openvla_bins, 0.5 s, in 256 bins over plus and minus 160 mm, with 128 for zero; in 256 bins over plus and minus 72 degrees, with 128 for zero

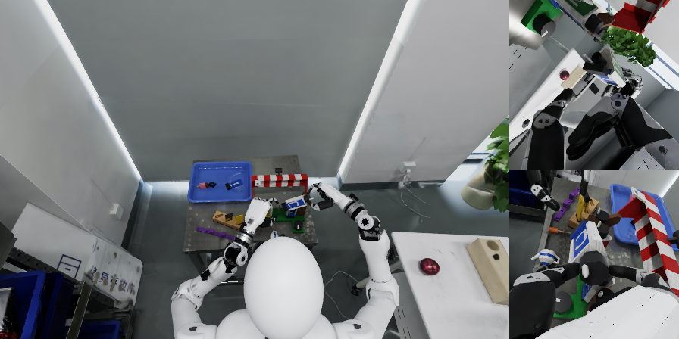R 218 115 1040, -85 24 46, -4 -91 41, 27, tips -5 110 212, -5 156 204, -15 117 145, -33 120 143, -51 125 142. L 86 160 1030, 94 3 35, 9 -98 -16, 50, tips 86 91 178, 89 169 183, 74 120 126, 90 121 117, 107 125 111. Camera 1117, 0 -63 -78

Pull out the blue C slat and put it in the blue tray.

122 156 132 114 104 175 0 128 128 128 128 128 128 128 128 128 128 128 128 128 128 128 128 128 128 128 128 128 138 128 128 128 128 128 128 128 128 128 128 128 128 128 128 128
